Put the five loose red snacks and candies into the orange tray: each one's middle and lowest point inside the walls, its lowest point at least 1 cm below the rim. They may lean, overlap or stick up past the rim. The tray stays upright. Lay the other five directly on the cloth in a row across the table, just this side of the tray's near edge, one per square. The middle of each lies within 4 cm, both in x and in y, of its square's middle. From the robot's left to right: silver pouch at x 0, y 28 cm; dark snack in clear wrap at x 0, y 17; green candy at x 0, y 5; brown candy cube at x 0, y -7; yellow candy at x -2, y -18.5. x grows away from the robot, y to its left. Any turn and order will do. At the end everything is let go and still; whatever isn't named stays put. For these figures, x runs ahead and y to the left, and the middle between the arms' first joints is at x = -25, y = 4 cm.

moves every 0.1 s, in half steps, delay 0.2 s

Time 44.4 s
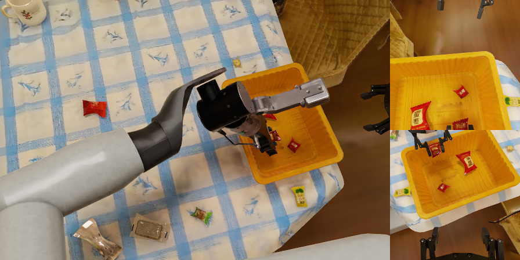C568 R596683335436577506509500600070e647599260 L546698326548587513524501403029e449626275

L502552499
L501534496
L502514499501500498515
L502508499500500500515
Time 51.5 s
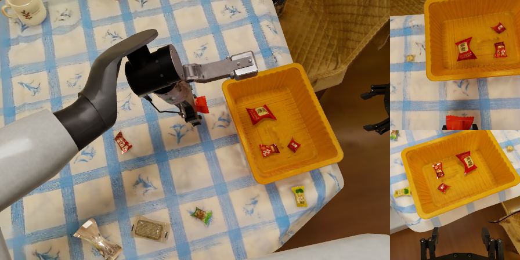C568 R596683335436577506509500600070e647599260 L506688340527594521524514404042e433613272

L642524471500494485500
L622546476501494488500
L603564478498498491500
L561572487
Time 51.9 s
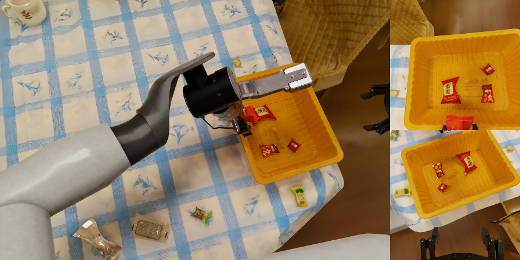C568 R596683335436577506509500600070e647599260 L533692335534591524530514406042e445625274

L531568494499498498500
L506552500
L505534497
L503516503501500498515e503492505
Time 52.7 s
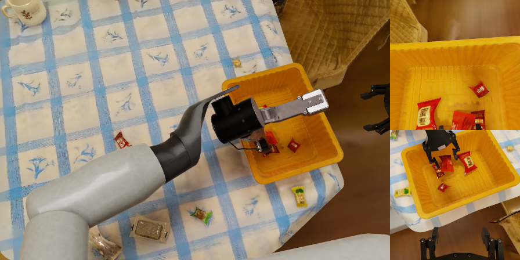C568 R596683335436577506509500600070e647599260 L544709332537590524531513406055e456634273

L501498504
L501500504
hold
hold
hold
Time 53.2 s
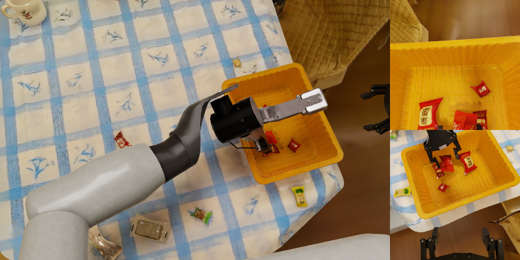C568 R596683335436577506509500600070e647599260 L544709333537590525531513406056e456634273

hold
R484500512500502500494 L500480500
R467502524500504500494 L500460500
R431504548499518496488 L470436494501500498515
R405506568496532491488 L437424487499498498515
R385502573495542486488 L399438484499494496509
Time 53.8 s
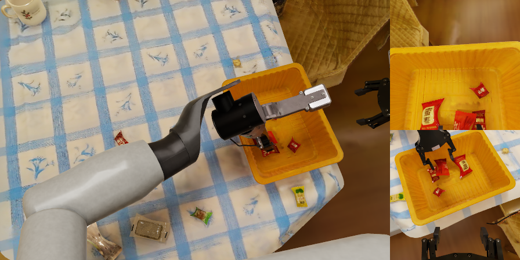C568 R591684340437577509514500599064e646599263 L543703332537590524531512406059e453632273

R382500578496554484488 L380452477500490492500
R379500574493556486488 L365472470499488489500
R382504572490556485491 L366480469499488487500e378474420
R380512572487556486495e407534610 L362488468499486489500e387468410
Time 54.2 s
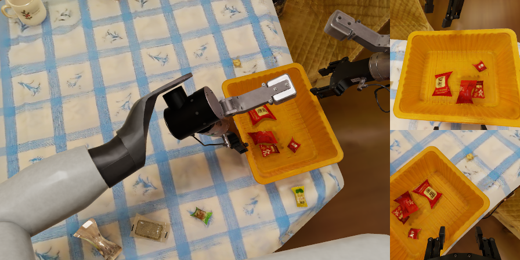C568 R570685357453584528551500586048e639599277 L523692328540588526536510407070e433628266

R381520576487558486500e383550608 L359488471501486490500
R384544571486558490500 L362488468499488489500
R388558572484560492500 L362490468499488489500
R413578554487544494500 L361490469501486490500
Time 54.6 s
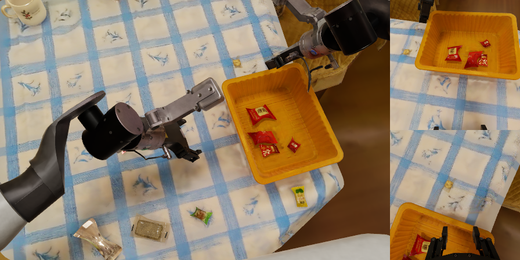C568 R547688373477590536584500554041e619604297 L496688322546584529545506411070e411623247

R438590539493530496500 L359492469501486490500
R476578519495518497500 L362492468501488490500
R491554504496506499500e466538497 L359492469500486492500
R503526503e489524495 L369494472500488494500e488478420
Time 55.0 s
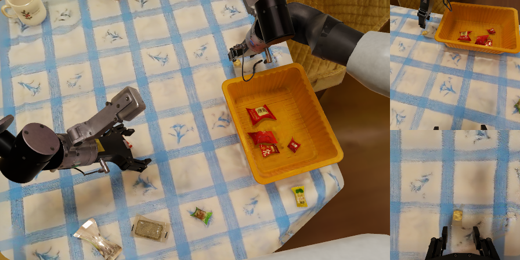C568 R531703384490594534596500528041e592614308 L469685316552579533552502414070e400615226

R499510498 L381494475501492496500e494484438
L416498480
L443500487
L477500494
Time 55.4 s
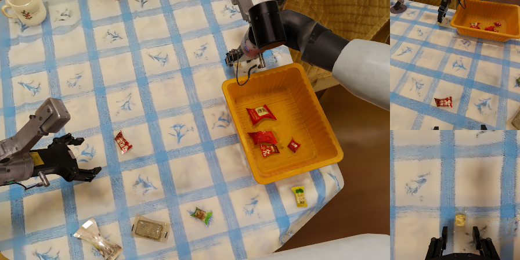C568 R531708384491594533597500526041e588619308 L445683310553576537556500417070e397610211

L488502499
hold
hold
hold
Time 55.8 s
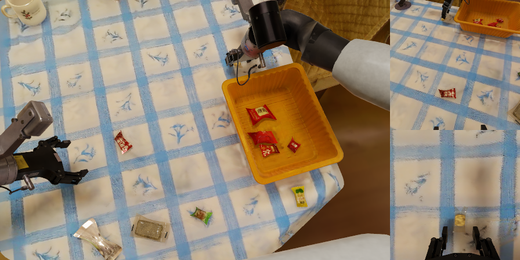C568 R531708384491594533597500526041e587619308 L440683309553576537557500418070e397609209

hold
R498512508500506500500
R495522517500512500500
R496530515500514500500
R496532514500516500500
R498528506500510500494
R498518499500502500494
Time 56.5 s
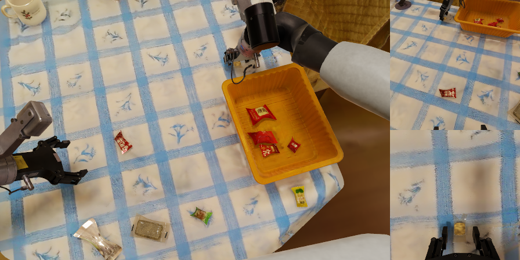C568 R531712387494594533598500518041e582621308 L440683309553576537557500418070e397609209

R502508501500500500488
R502504501500500500488
R502502501500500500488
R502502501501500498488
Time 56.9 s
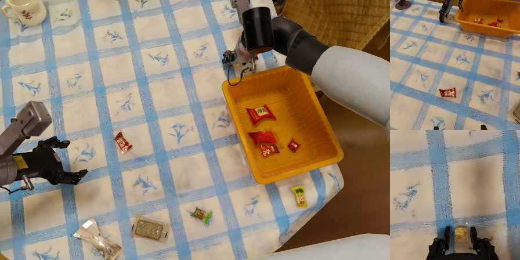C568 R530715388494594533599501515031e579623307 L440683309553576537557500418070e397609209

R502500501501500498488
R500500500500500500489
R502500501500500500494
R502500501500500500494
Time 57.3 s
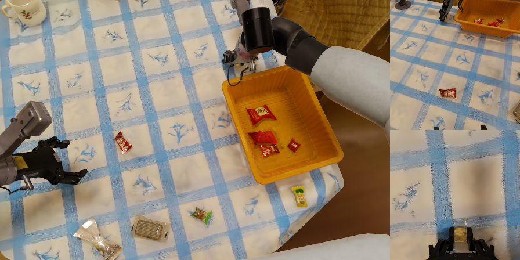C568 R530715388495594534599500515021e579623308 L440683309553576537557500418070e397609209

R502484501500500500494
R502468501500500500504
R497424495502494501500
R494392490502490501500
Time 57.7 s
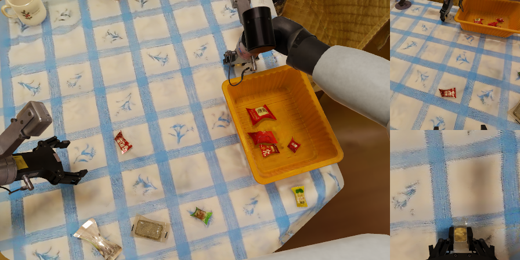C568 R531714387495594533599500515021e581622308 L440683309553576537557500418070e397609209

R494390459501470502500
R493404426501450502500
R499444402501438502500e602480475
R497474394501432502500e589490470
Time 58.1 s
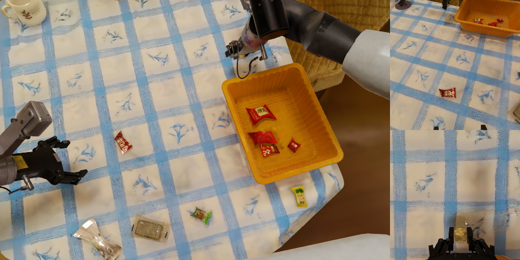C568 R530696380490594532595500531021e594614308 L440683309553576537557500418070e397609209

R498496384498432501500
R500500384498430499500
R501498386500432500500
R501498386500432500500
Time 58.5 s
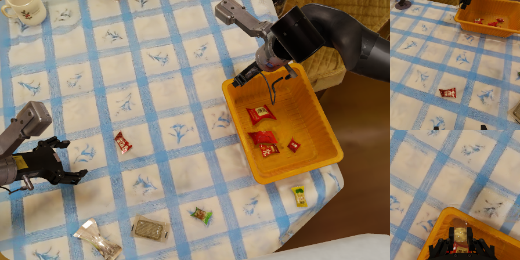C568 R530691358475594523568500573021e611610302 L440683309553576537557500418070e397609209

R499496386500430500500
R501496386500432500500
R501496388500432500500
R501496388500430500500
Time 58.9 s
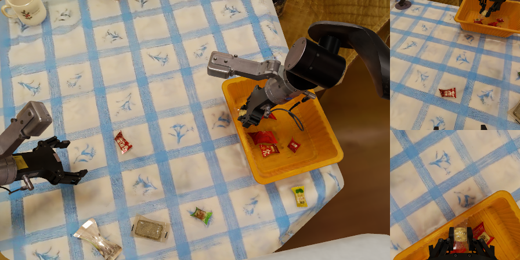C568 R529691334466594508522500597021e620604298 L440683309553576537557500418070e397609209

R501496388500430500500
R501496388500432500500
R501510388500432500500
R499524388500432500500
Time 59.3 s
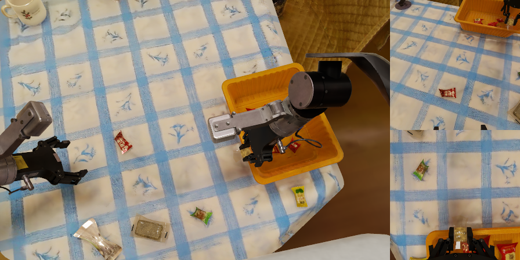C568 R529691311467594490471500596021e621599297 L440683309553576537557500418070e397609209

R499560409501448498500e472530521
R499590434499462498500e465550522
R501592459496482499500
R502580484498494499500
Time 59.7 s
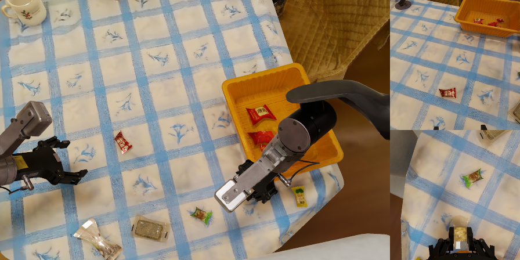C568 R529699292474594479434499575021e617600300 L440683309553576537557500418070e397609209

R502556494
R501536496
R500518500500500500515
R500508500500500500515
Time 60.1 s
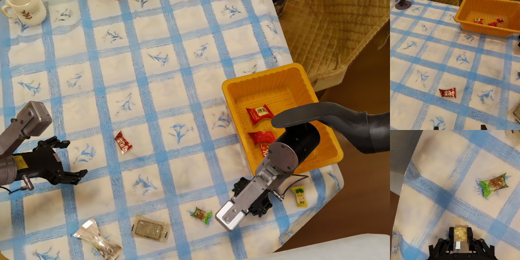C568 R529713288476594476429500571021e613607302 L440683309553576537557500418070e397609209

R500502500500500500510
hold
hold
hold
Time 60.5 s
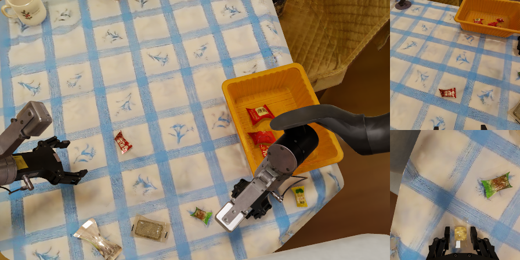C568 R530715288476594476429500571034e612608302 L440683309553576537557500418070e397609209

R498482501
R498464501
R464456519499510502500
R434458536499518504500
R410470551498540506515
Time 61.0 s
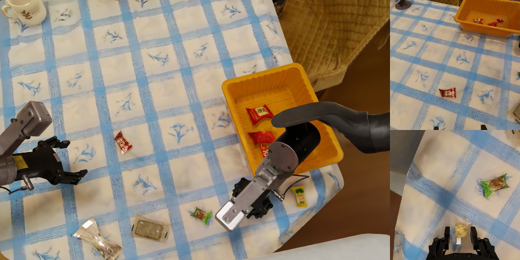C568 R528710288476594476432501573034e611608303 L440683309553576537557500418070e397609209

R400482558498560506515
R401492552498564508510
R403494547497566510500e470584490
R406498543496566509500e463598482
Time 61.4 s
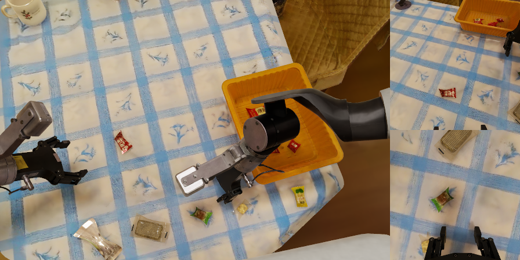C568 R508705300464593487465499594048e605615304 L440683309553576537557500418070e397609209

R404500541496566509500
R404502541497566510500
R403502538499566510500
R403504537497566510500
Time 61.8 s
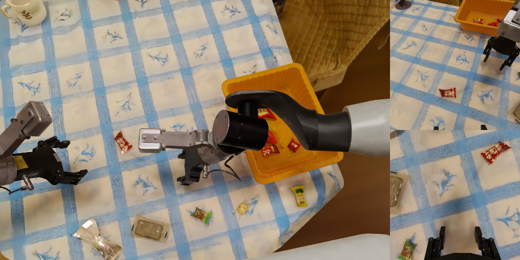C568 R492705311458591505509498600048e596631300 L440683309553576537557500418070e397609209

R402504534497568512500e391570452
R402508536497556510500e388526477
R403508545503542505500
R427506532501524502500
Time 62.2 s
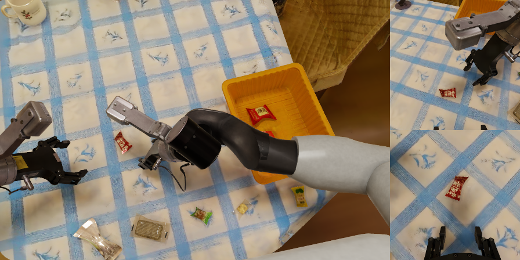C568 R470706322461587529559500581048e575650290 L440683309553576537557500418070e397609209

R456508519499508502500
R482504514e482482514
R495500505e494486513
R500496506
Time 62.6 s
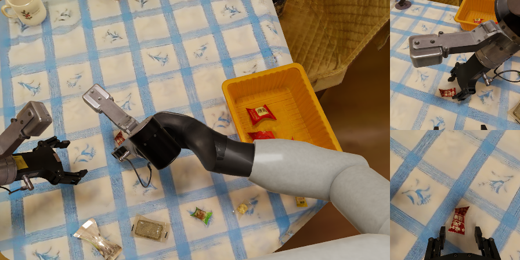C568 R459708326462587533567501574048e562649289 L440683309553576537557500418070e397609209

R503498505
hold
hold
hold
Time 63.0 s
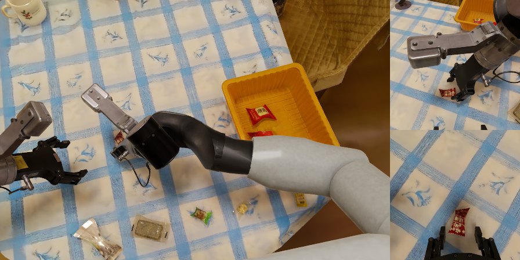C568 R459708327463587533567500574048e562648290 L440683309553576537557500418070e397609209

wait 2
R490508508500500500508
R481516516500500500508
R481528516501500498506
R484534512
R492528506500500500488
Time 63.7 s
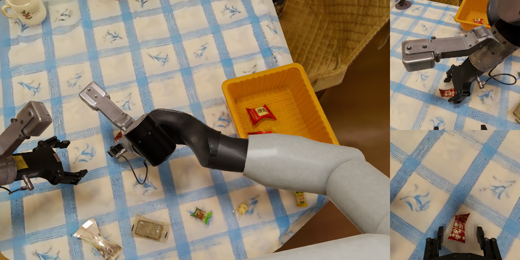C568 R457710329463587533567500574055e559647290 L440683309553576537557500418070e397609209

R497518503500500500494
R499510502500500500488e498490508
R500504500500500500488e497490510
R503500505501500498488
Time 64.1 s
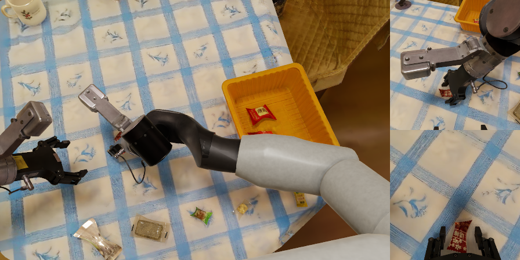C568 R455715329462587533567501574047e557646290 L440683309553576537557500418070e397609209

R501500502500500500488
R500500500500500500488
R500500500500500500488
R501500498500500500488
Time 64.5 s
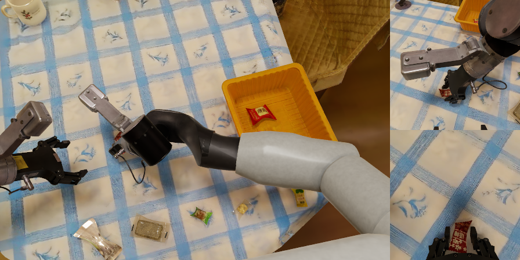C568 R456715330463587533567500574031e557645291 L440683309553576537557500418070e397609209

R499502498500500500488
R499502498500500500494
R501502498500500500494
R500502500500500500494
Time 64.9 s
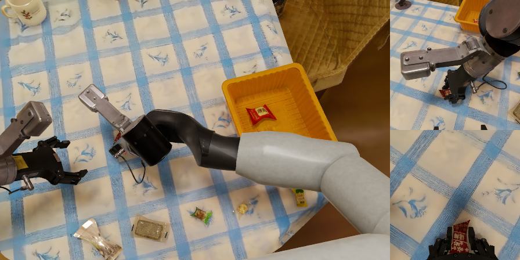C568 R456715330463587533567500574027e557645291 L440683309553576537557500418070e397609209

R500500500500500500504
hold
R502486501
R500470500
R510434503500498500500
R521406506500494500500
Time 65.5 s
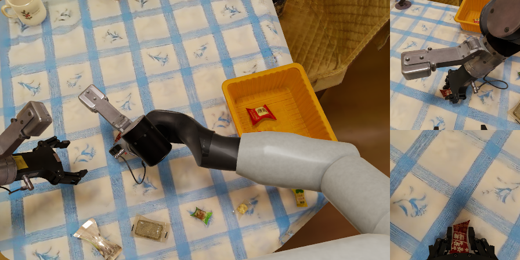C568 R456714330463587533567500574027e558645292 L440683309553576537557500418070e397609209

R556402515501486502500
R590412518501478504500
R620440523503470503500e643446546
R629458522504466501500e651424540
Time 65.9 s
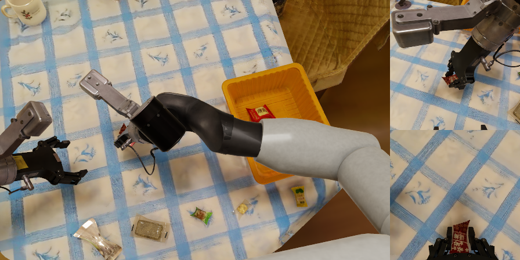C568 R464697329461587529561501580027e568642296 L440683309553576537557500418070e397609209

R640478525505466497500
R639488522502464499500
R641496521501466498500
R641496523503466497500
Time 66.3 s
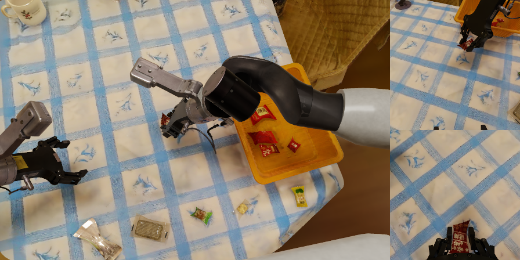C568 R493691332452586516534501594027e600627301 L440683309553576537557500418070e397609209

R641496523503466497500
R639496520502466499500
R639502522502468499500
R640508525501468498500
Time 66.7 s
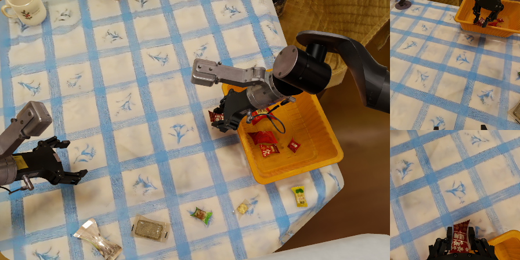C568 R517690335450586505510501599027e618613297 L440683309553577537557500418070e397609209

R637522522501468498500
R635534523501472498500
R609558517499480498500e512518485
R585576514501488498500e499532496
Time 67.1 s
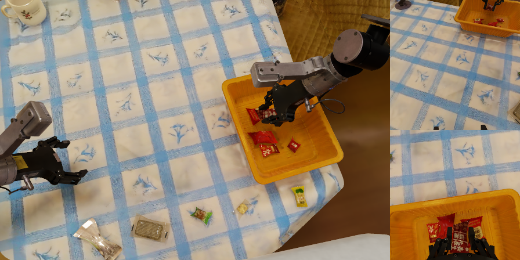C568 R545693338450586492483500599027e628607290 L440683309553577537557500418070e397609209

R547578502498494499500
R523572500
R504550499
R502532499
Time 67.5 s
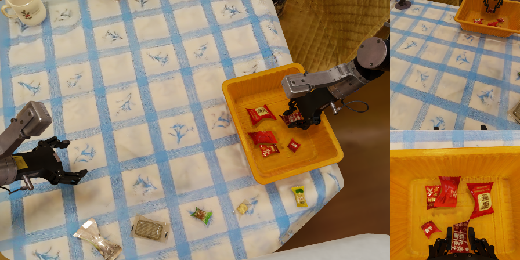C568 R560707340452587488475500597027e629611289 L440683309553577537557500418070e397609209

R500516500500498500515
R500508500500498500515
R500504500500500500511
hold
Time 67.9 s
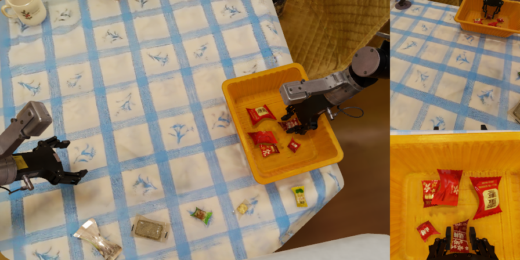C568 R560713340452587487475500597034e627614290 L440683309553577537557500418070e397609209

hold
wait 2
R500482500
R500466500
R502424507501518496530
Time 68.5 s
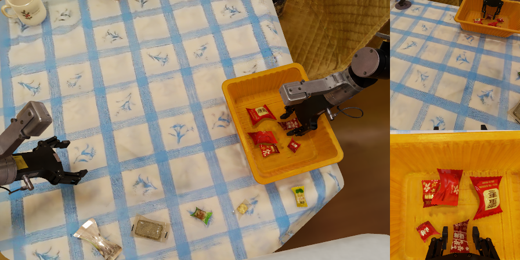C568 R560713340452587487475501597040e628613289 L440683309553577537557500418070e397609209

R506390510502538492530
R507382512506542493520
R508390508504542491505
R505420505503524495500
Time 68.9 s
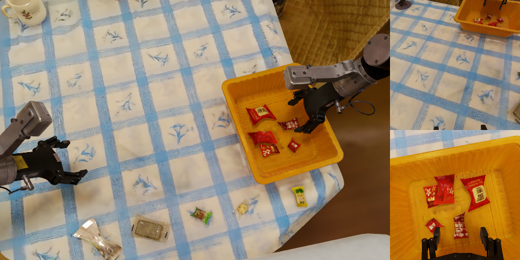C568 R562695341456590498497501600069e634607284 L440683309553577537557500418070e397609209

R498446506504506501500
R499476502
R497488503
R498496501
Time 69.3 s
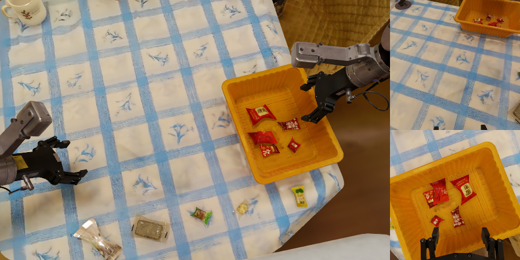C568 R563684342458591504509500600070e638603279 L440683309553577537557500418070e397609209

R498496501
R498496501
R498496501
hold
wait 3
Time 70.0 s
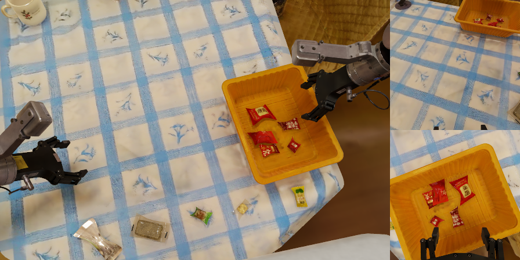C568 R563684342458591504509500600070e638603278 L440683309553577537557500418070e397609209

hold
hold
hold
hold
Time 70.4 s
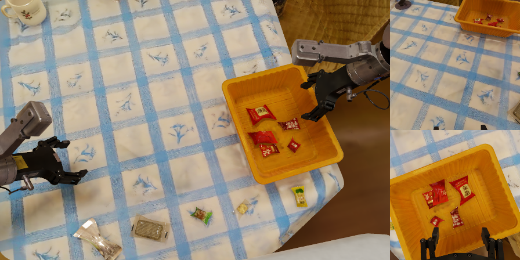C568 R563684342458591504509500600070e638603278 L440683309553577537557500418070e397609209

hold
hold
hold
hold
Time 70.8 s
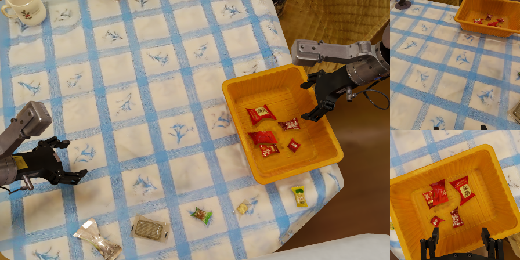C568 R563684342458591504509500600070e638603278 L440683309553577537557500418070e397609209

hold
hold
hold
hold
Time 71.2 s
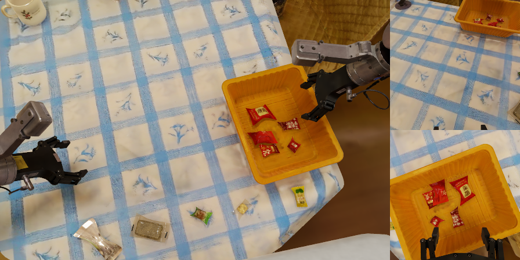C568 R563684342458591504509500600070e638603278 L440683309553577537557500418070e397609209

done
